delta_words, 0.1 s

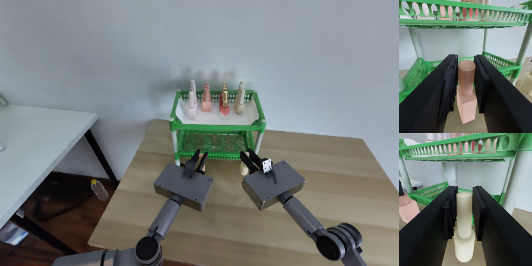R 150 464 404, -42 5 91, 91 -2 42, 17. L 3 469 405, 40 4 92, 92 1 -40, 18. Base. Head 0 42. Camera 613, 0 67 74, 100 1 0

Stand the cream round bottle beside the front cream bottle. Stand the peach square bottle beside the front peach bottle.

R left 1 up 44 near 4 tipaway 1 cw 1 tipleft 1 close 4 L up 48 near 2 tipaway 1 ccw 1 close 4
